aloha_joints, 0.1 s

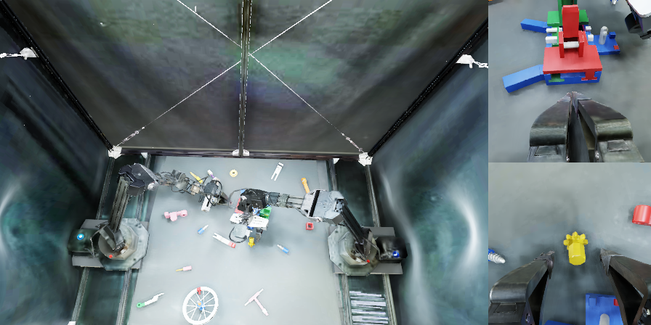R joints -21 35 -1 33 78 -104, 35 -54 28, -60 -11 -80, 23 93 -30, 47. L joints 47 34 32 72 -60 -23, 190 43 15, -25 -89 -37, -96 28 -1, 0. Camera -202 5 1269, 43 -2 -90, 2 -100 3
[0.814, 0.592, 0.560, 1.263, -1.043, -0.399, 0.00, -0.362, 0.614, -0.018, 0.570, 1.361, -1.813, 0.78]

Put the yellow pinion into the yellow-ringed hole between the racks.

[0.814, 0.592, 0.560, 1.263, -1.043, -0.399, 0.00, -0.363, 0.614, -0.018, 0.570, 1.361, -1.811, 0.80]
